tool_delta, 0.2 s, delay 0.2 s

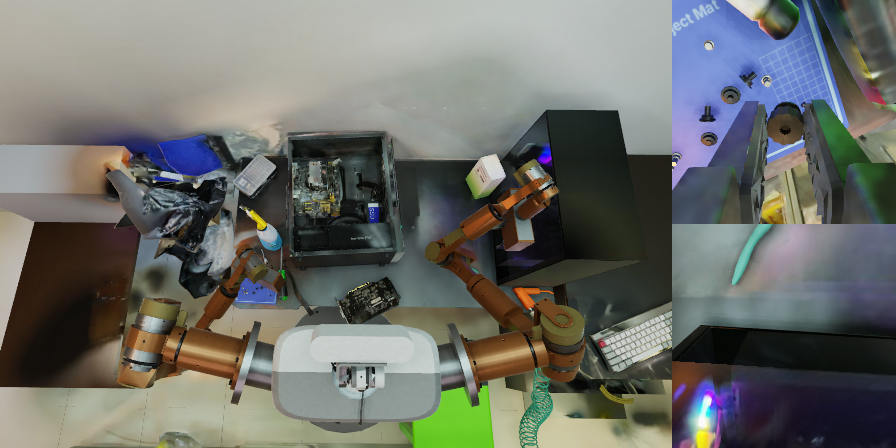R 499 1122 340, -1 100 -3, 0 3 100, 84. L -234 1311 209, 6 98 -17, 89 -12 -44, 11. Camera 1373, 0 95 31, 100 0 0

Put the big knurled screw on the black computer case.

R500500500500500500500 L527543416464510559495
